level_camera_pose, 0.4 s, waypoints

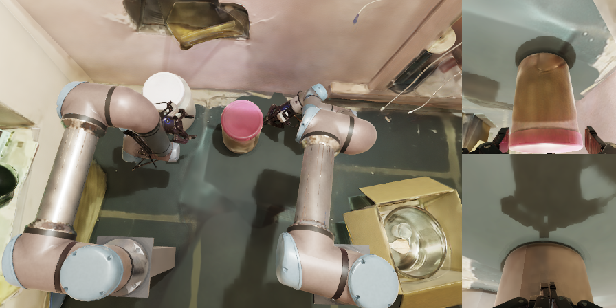R 164 1517 561, -72 66 -22, 29 0 -96, 3. L -163 1358 484, 81 57 13, -15 -1 99, 87. Camera 1629, 0 97 26, 100 0 0
R541879390428566478529500404003 L459840371581557513485499599087

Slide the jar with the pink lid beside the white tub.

R541882389429567478530500405002 L457840370581558512485500599087
